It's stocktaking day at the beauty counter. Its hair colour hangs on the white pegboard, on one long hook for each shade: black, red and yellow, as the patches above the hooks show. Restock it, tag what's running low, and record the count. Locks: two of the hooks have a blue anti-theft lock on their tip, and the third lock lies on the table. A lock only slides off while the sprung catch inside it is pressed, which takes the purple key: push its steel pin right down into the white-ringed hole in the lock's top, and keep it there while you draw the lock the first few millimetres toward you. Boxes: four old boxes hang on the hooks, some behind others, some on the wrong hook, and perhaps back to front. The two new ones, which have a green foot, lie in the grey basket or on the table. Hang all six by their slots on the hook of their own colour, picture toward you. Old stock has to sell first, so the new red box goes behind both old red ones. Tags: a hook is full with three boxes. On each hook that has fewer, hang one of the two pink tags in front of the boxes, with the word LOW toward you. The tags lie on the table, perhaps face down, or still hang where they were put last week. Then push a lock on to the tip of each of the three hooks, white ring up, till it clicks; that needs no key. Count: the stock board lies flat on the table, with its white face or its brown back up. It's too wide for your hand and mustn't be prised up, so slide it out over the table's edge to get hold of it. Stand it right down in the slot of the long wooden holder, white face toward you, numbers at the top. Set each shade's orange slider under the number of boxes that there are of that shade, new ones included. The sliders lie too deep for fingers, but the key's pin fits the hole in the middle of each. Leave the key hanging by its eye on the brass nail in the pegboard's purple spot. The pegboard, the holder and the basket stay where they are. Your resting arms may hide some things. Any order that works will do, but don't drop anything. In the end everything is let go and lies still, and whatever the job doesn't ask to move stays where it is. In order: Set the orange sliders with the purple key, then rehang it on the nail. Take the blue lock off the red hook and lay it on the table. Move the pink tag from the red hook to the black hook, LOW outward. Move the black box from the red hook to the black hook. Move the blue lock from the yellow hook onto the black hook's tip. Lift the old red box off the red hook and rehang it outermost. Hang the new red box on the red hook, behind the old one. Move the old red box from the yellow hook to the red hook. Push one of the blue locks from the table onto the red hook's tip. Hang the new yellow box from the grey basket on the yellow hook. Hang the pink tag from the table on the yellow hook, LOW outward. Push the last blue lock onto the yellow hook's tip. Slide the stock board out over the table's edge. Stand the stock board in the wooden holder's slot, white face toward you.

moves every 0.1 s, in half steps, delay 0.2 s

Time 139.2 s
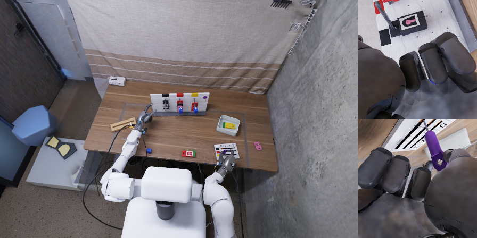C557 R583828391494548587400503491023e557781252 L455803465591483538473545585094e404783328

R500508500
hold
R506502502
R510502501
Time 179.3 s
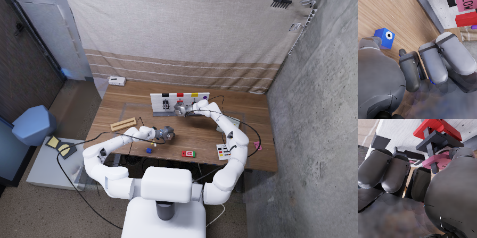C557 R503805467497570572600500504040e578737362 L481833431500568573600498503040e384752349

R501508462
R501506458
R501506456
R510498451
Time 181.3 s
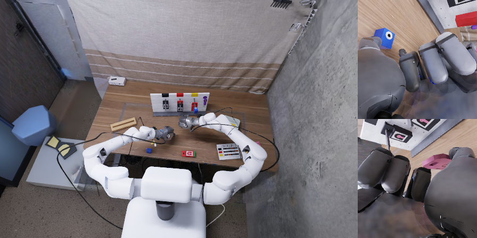C557 R512805443497570571600500504040e598739345 L481833431500568573600498503040e384752349

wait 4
R530500498
R560500496
R568502499
R564500497 L513480519504500500515
R566500495 L525460538506500502515
R568502497 L532452546508500501507
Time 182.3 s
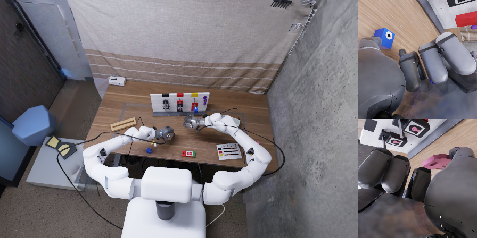C557 R523805441497570571600500505040e602737340 L481832432499568573600498503047e385752350

R536502499 L534450550510500499500
R510502501 L534452548510500499500
L530454546510500501500
L530452546510500501500
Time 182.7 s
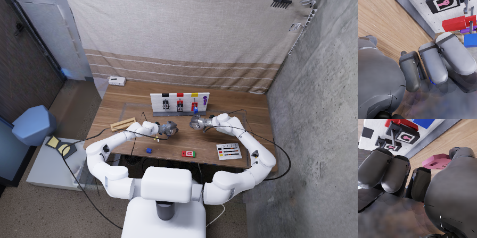C557 R532805441497570571600500504040e605736337 L488822442499563578600499503054e389751356

L532450548510500501500
L532452546510500501500
L532452548510500501500
L532454546510500501500
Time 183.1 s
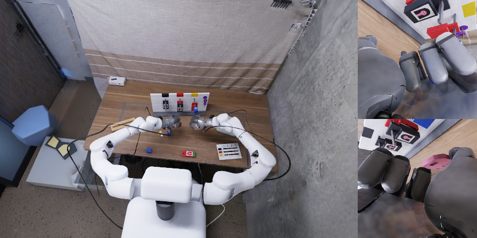C557 R532805441497570571600500504040e605736337 L493814449498559581600499503054e394750360

L529454544510500499500
L518470527
L514478521504500500500
L516480521504500502500
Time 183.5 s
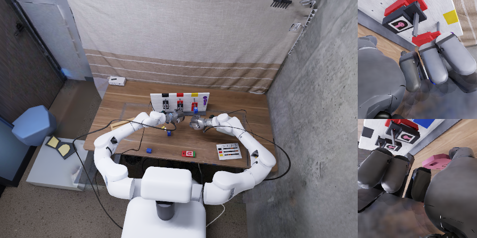C557 R531805441497570571600500504040e605736337 L497807457498554584600499503054e399748365

L518478521
L513482517504500500500
L509486515
L509488511
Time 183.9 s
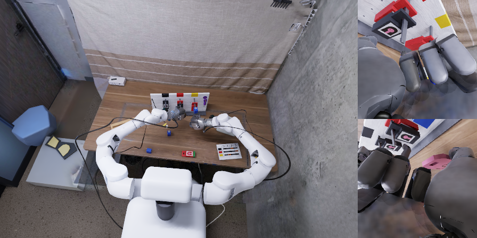C557 R531805441497570571600500504040e605736337 L500803460498552585600500503054e401747367

L509488511502500500500
L509490509504500502500
L509490509
L507492508
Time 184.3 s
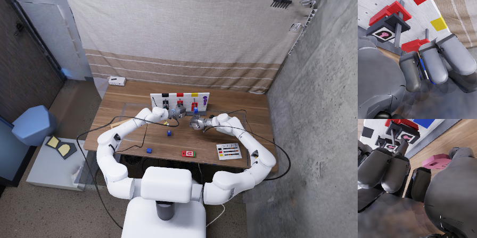C557 R531805441497570571600500504040e605736337 L501801463497550586600500503054e403746368

L504496506
L502500502
hold
hold
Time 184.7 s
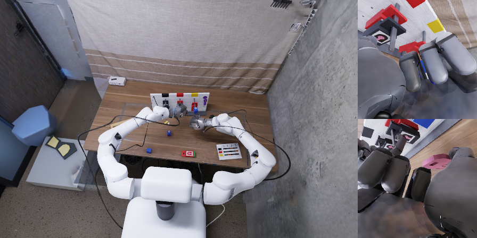C557 R531805441497570571600500504040e605736337 L502799464497550587600500503054e404746369

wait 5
L500516522
L497530546
L496532548
L499524542
L500518532
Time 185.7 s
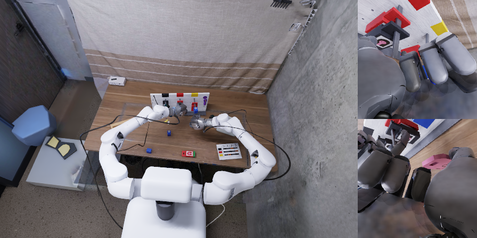C557 R531805441497570571600500504040e605736337 L501804470497550587600501503054e408746370

L500514528
L499506516
L500500506
L502498502502500500460
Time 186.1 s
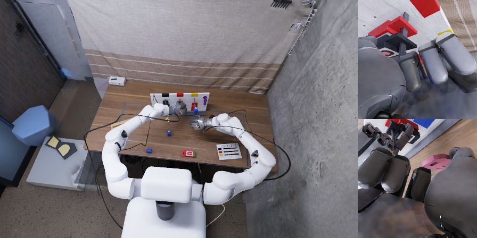C557 R531805441497570571600500504040e605736337 L501807475497550586600501503054e412746372

L502498502500500500460
L502498500500500498462
L500498500500500498462
L500500500500500500462
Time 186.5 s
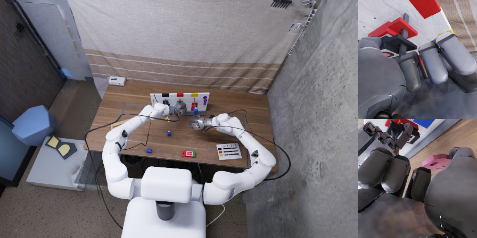C557 R531805441497570571600500504040e605736337 L502807475497550587600501503042e413746372

L500502494
L499504486
L500506476
L500508468
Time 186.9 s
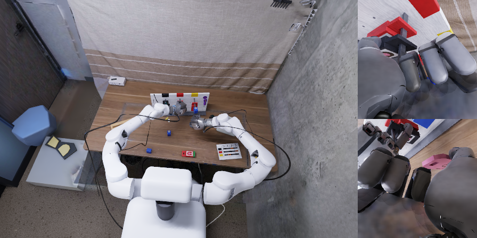C557 R531805441497570571600500504040e605736337 L502807474498550587600500503042e412746372

L499506466
L499506466
L499506466
L499506466
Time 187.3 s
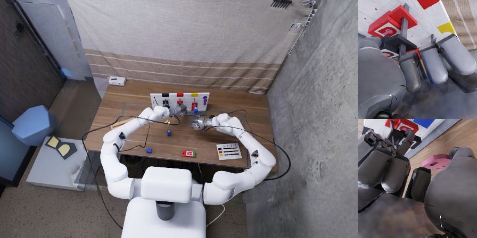C557 R531805441497570571600500504040e605736337 L502807469497549587600500503042e408748370

L499506462
L499504460
L501504456
L501504456
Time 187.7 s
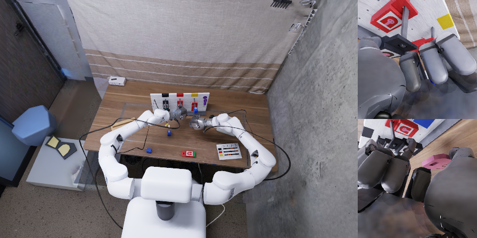C557 R531805441497570571600500504040e605736337 L502807462497549587600500503042e404749367

L470500468
L438498481
L431498493
L433498493
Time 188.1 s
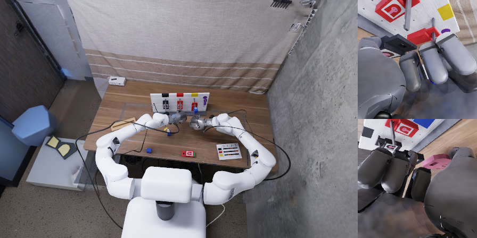C557 R531805441497570571600500504040e605736337 L497808455498550587600501502042e398749363

L433496489
L435498493
L441498492
L449498494
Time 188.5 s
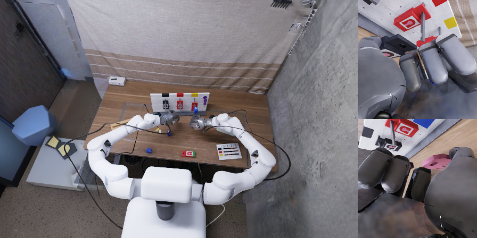C557 R531805441497570571600500504040e605736337 L484807453498550587600501502042e388746357

L454498495
L462498497
L474498496
L486500507
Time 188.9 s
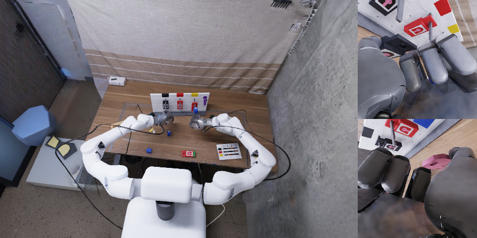C557 R531805441497570571600500504040e605736337 L475807452497550587600501503042e383744354

L497500514
L499498518
L501496518
L499498518
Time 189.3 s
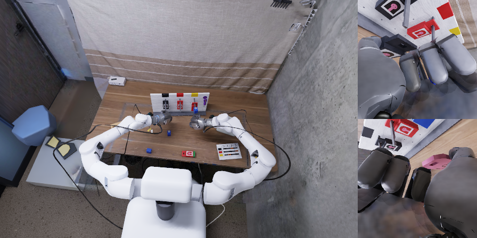C557 R531805441497570571600500504040e605736337 L474807454497550586600501503042e383744354

L499498518
L499500514
L500498506
hold
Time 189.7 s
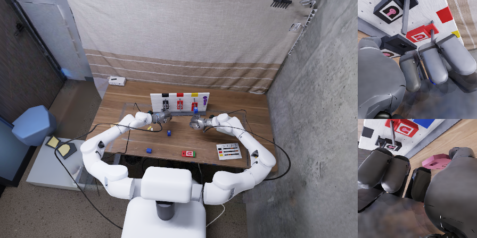C557 R531805441497570571600500504040e605736337 L474807457497550587600500503042e384744355

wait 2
L500500504
L501500508
L501500512
L499500512
L499500514
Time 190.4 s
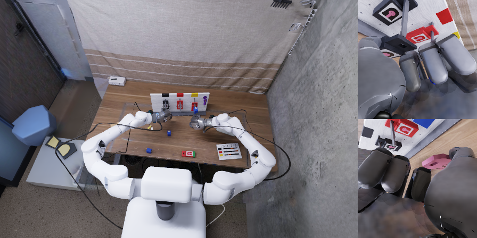C557 R531805441497570571600500504040e605736337 L474807459497550587600500503042e385744356

L499500516
L500500522
L498500526
L499500536
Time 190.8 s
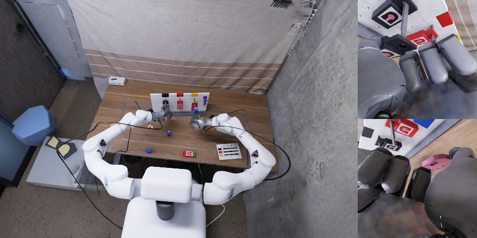C557 R531805441497570571600500504040e605736337 L474807462498550587600500503042e387744358

L499500542
L499498538
L498498530
L500498526
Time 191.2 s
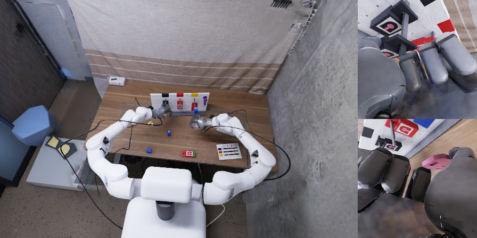C557 R531805441497570571600500504040e605736337 L474807468497550586600501503042e390744361

L500500522
L501498518
L501498516
L501498518
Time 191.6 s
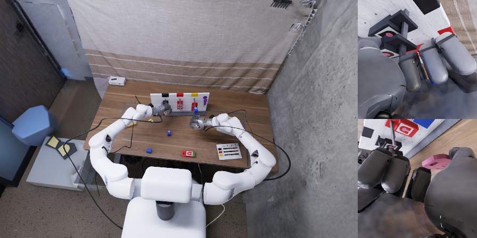C557 R531805441497570571600500504040e605736337 L473807473497550586600501503042e393744363

L499500518
L499500514
L500500506
hold
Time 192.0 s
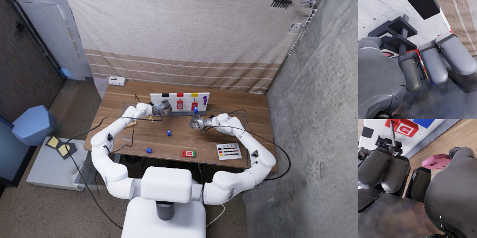C557 R531805441497570571600500504040e605736337 L473807475497550587600501503042e395744365

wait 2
L500498502500498500517
L500498500500498500517
L502498500500500500513
hold
